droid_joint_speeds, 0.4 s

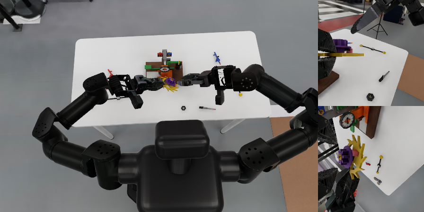R joints -75 -66 78 -115 68 -39 -2, 425 -50 253, 21 80 -56, -63 55 55, 44. L joints -48 65 -61 -114 -12 -22 -31, 416 37 224, 22 -83 -51, -38 40 -83, 6. Camera -24 57 1250, 30 0 -95, -2 -100 -1

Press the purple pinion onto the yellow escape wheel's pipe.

[0.00, 0.00, 0.00, 0.00, -0.01, 0.00, 0.00, 0.53, -0.24, -0.18, 0.02, 0.44, 0.46, -0.06, -0.52, 1.00]
